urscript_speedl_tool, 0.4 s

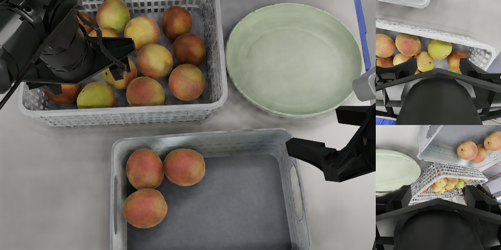R 152 563 289, -61 64 47, -75 -26 -61, 81. L -155 620 405, 2 97 26, -97 8 -21, 77. Camera 726, -2 88 47, 100 2 0

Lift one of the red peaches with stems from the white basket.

speedl(in_tool([-0.002, -0.001, -0.001, 0.01, 0.00, 0.01]), a=5) # right
rq_move(13) # right
speedl(in_tool([-0.001, 0.000, 0.001, 0.00, 0.00, 0.00]), a=5) # left
rq_move(24) # left
